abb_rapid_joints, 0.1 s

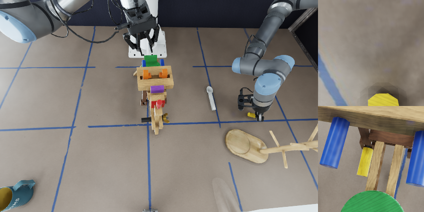R joints 27 -41 115 -111 104 59, 362 -3 285, 10 17 -98, 26 -96 -14, 42. L joints -50 -106 -81 -101 -98 64, 581 611 24, 15 48 -87, -95 31 1, 22. Camera 807 5 703, -41 7 -91, 6 100 5
T_ROB_R: MoveAbsJ [26.7,-41.5,114.8,-110.5,104.4,59.3], vmax, fine, tool0;
T_ROB_R: g_MoveTo 41.5;
T_ROB_L: MoveAbsJ [-50.4,-106.0,-81.3,-100.5,-98.2,63.8], vmax, fine, tool0;
T_ROB_L: g_MoveTo 21.9;

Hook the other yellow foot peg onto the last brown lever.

T_ROB_R: g_MoveTo 42.1;
T_ROB_L: MoveAbsJ [-51.5,-105.3,-84.4,-97.9,-98.5,64.7], vmax, fine, tool0;
T_ROB_L: g_MoveTo 0.3;
